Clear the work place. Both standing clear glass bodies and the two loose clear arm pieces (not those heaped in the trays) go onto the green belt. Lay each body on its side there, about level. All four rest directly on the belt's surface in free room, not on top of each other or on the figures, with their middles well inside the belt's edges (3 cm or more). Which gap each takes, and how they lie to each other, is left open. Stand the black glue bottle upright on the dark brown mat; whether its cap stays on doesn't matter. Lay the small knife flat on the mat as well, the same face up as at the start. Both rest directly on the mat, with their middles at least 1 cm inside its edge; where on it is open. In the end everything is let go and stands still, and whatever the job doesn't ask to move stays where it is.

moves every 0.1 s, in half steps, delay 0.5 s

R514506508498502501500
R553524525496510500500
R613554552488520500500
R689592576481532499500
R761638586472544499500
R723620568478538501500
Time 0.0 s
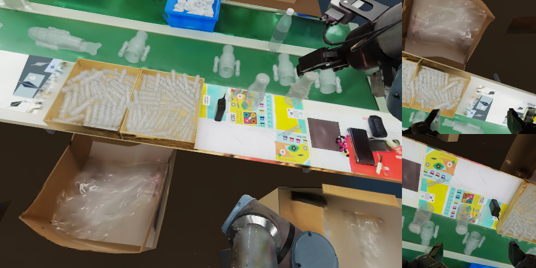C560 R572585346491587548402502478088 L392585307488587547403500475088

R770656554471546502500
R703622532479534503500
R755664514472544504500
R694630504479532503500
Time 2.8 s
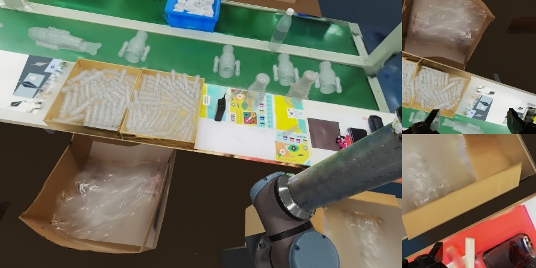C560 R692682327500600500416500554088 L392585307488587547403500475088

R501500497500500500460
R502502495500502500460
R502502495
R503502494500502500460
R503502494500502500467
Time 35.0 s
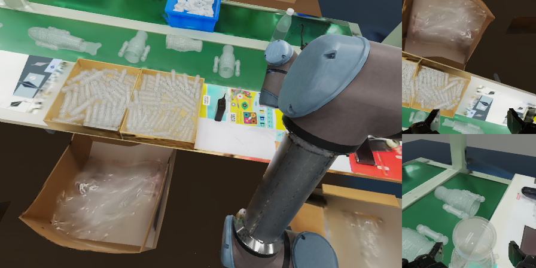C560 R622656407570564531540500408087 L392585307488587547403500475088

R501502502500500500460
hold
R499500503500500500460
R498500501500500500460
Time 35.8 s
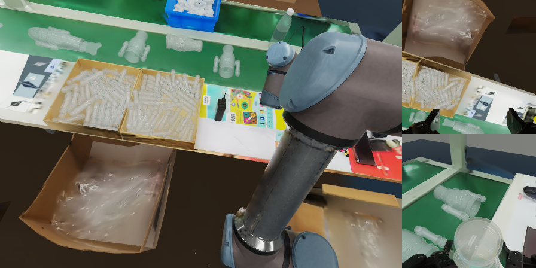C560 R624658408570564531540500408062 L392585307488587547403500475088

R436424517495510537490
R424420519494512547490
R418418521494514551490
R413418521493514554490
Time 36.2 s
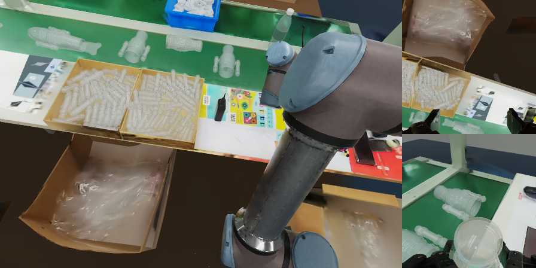C560 R623657409570565530540500408062 L392585306488587547403500475088

R409418521492514555490
R407418522492514555490
R407418522492514555490
R407420522492516555490
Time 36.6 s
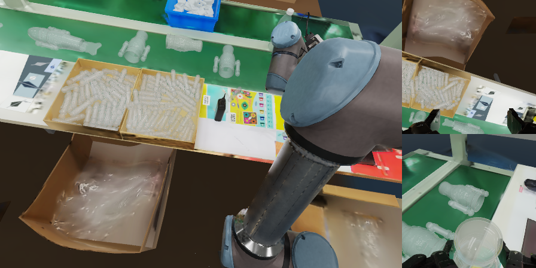C560 R616649412560576526536503407062 L392585306488587547403500475088

R407420522492516555490
R407420522492516555490
R405422523492516555490
R405426523492516555490
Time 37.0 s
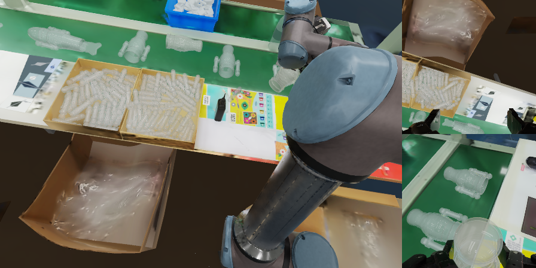C560 R605640415542588520530508405062 L392585307488587547403500475088

R416436522492514548490
R427444517493512541490
R449460512495508528490
R470474508498504517490
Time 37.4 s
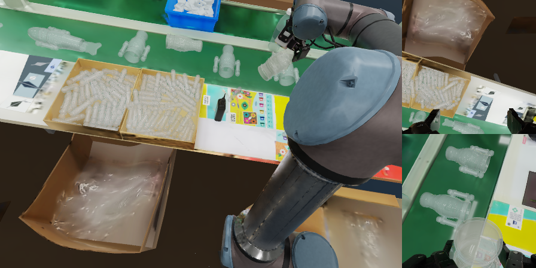C560 R594631418522596515521510403062 L392585307488587547403500475088

R483486503499502510490
R492492502
R497496499
hold
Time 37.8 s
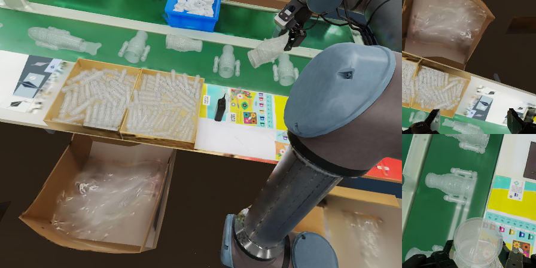C560 R585624420505599512515511402062 L392585307488587547403500475088

hold
hold
hold
hold
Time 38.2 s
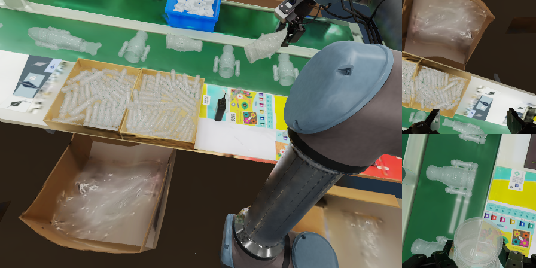C560 R582622421499599511513511401062 L392585307488587547403500475088

R482512512502502503490
R432546547504504516490
R359596592505510534490
R274654632505514554490
R300634613504512548490
R345602584502510536490
R302626585498512547490
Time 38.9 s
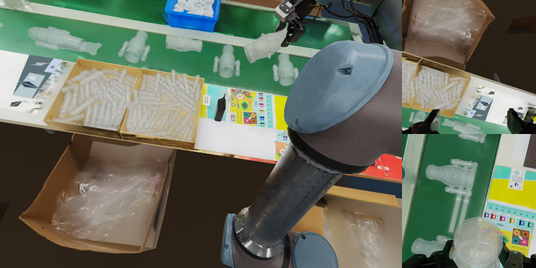C560 R581622422498599511512511401062 L392585306488587547403500475088

R240658587492514559490
R270638573492512552490
R323606552493508541490
R296620540489508547490
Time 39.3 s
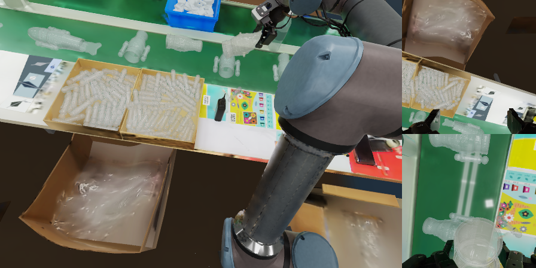C560 R559637435480597514504515401062 L392585306488587547403500475088

R267634529483508553490
R301614521486508544490
R297614510482506546490
R338592501485506536490
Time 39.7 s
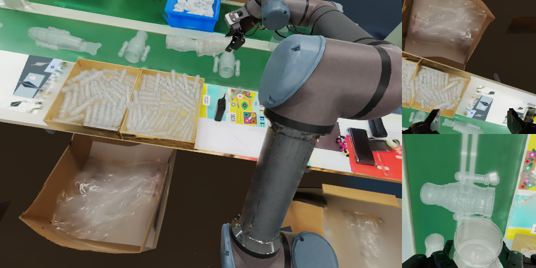C560 R533653444461591513496513401062 L392585306488587547403500475088

R384566498489504526490
R427542497493502516490
R460524497496500509490
R478512498
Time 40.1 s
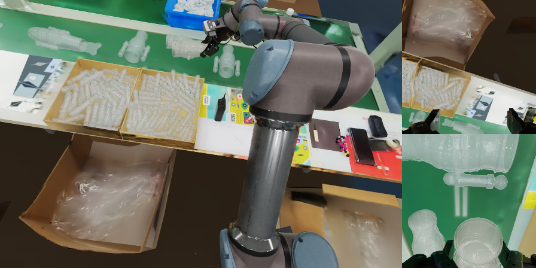C560 R509667448445583510491506401062 L392585306488587547403500475088

R488506500
R493504499
R497502499
hold
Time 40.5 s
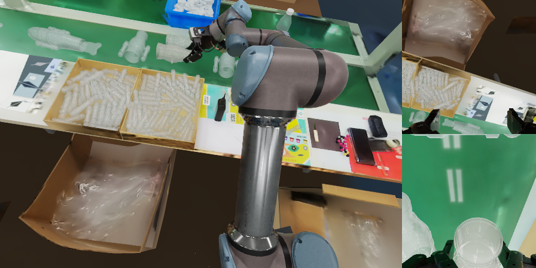C560 R496674448437577507489500401062 L392585306488587547403500475088

hold
hold
hold
R500512500
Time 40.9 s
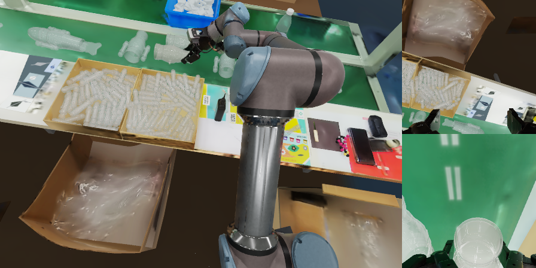C560 R495675448436576507489500401062 L392585306488587547403500475088

R500524500
R500536500
R502536499
R501532497
R501526497
R501520497500500500527
R499514498500500500527
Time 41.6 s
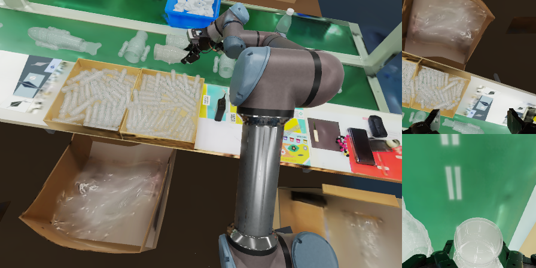C560 R495676448436576507490500401062 L392585306488587547403500475088

R500510500500500500527
R500506500499500498527
R500490500499500498524
R502474499499500498508
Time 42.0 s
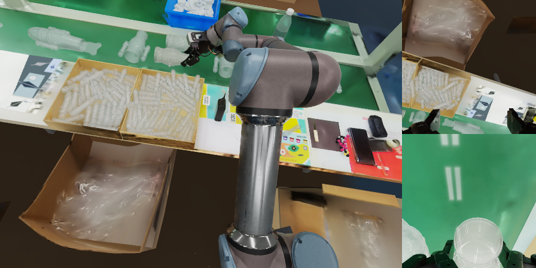C560 R495680448436576507490500401062 L392585306488587547403500475088

R502450499489512492500
R502426499481522486500
R502408499471532477500
R502400499467538473500
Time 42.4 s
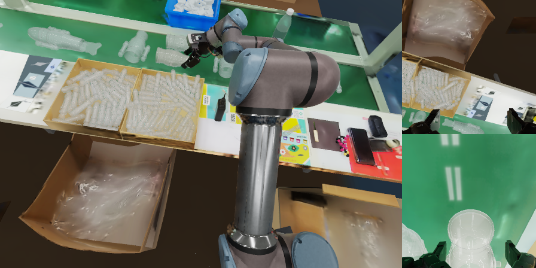C560 R495681448436577507490500401088 L392585306488587547403500475088

R502396499463542470472
R502392499462544469472
R502404499466538471472
R502416499470534475490
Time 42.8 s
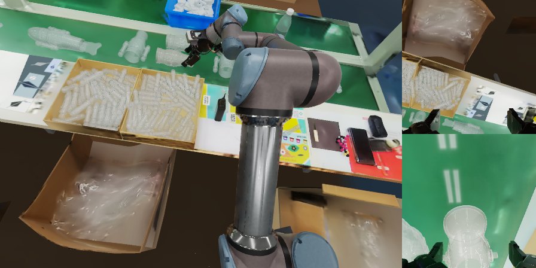C560 R495677448439579506486497401088 L392585306488587547403500475088

R502438499480524484486
R502462499487516489500
R502482499493508495500
R502490499496504497500
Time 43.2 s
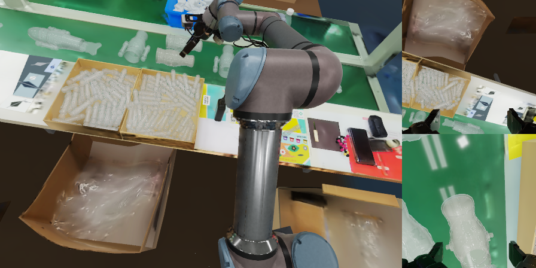C560 R495666448449586503469484406081 L392585306488587547403500475088

R502496499
hold
hold
hold
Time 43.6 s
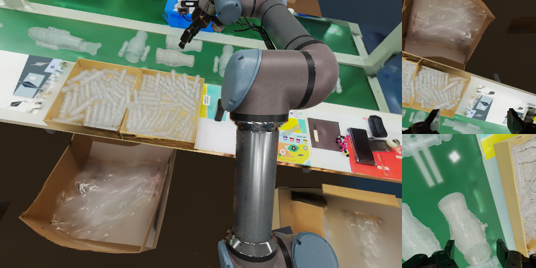C560 R495657448457590499456479413060 L392585306488587547403500475088

hold
R503502496497502499500
R514508483488510495500
R532516464476522490500
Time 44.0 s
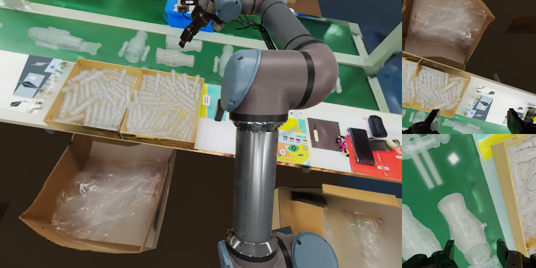C560 R495656448457590499456478413060 L392585306488587547403500475088

R553526439463536482500
R575532413448550476500
R593532387436562467500
R608530365428572460500
R619526343423578451500
R624516328419580444500
